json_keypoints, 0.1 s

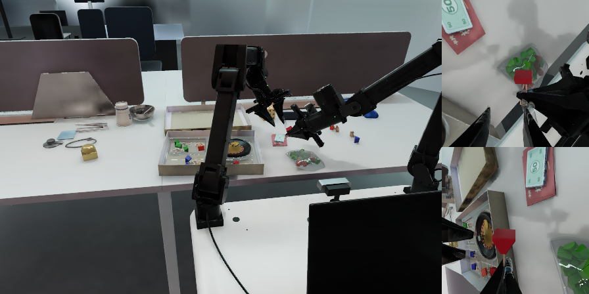R 278 -1 88, 55 57 -61, -24 -59 -77, 1. L 317 28 119, -35 -44 -83, -50 -66 56, 34. Camera -619 366 559, 87 -13 -48, -15 -99 0
{"right": {"points": [211.6, -70.0, 161.0, 280.4, 4.8, 96.4, 275.2, -7.7, 79.9]}, "left": {"points": [358.8, 81.0, 218.7, 303.7, 10.2, 134.5, 330.7, 46.0, 104.2]}}

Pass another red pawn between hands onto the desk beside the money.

{"right": {"points": [222.5, -90.9, 168.8, 283.8, -19.1, 94.0, 278.8, -32.4, 79.8]}, "left": {"points": [362.7, 109.0, 222.8, 306.7, 46.7, 132.7, 338.5, 81.3, 105.4]}}
